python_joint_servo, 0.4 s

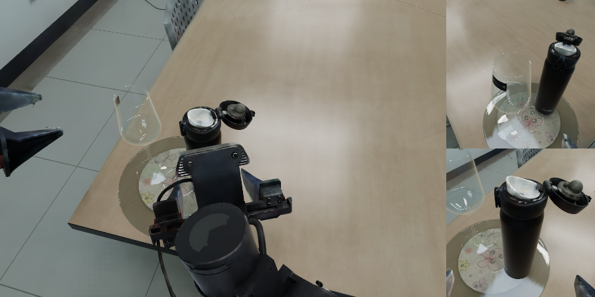R joints 61 80 55 1 37 13, 296 -1 218, 87 34 -36, 37 -93 2, 87. L joints 15 65 61 -30 52 29, 330 252 274, 69 -63 -36, -67 -74 1, 86. Camera 67 -56 593, 61 11 -78, 17 -98 0
right.servo_j([1.058, 1.396, 0.956, 0.013, 0.646, 0.230])
right.gripper.move(0.087)
left.servo_j([0.269, 1.143, 1.065, -0.519, 0.913, 0.502])
left.gripper.move(0.086)

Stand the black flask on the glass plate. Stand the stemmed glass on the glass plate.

finish()
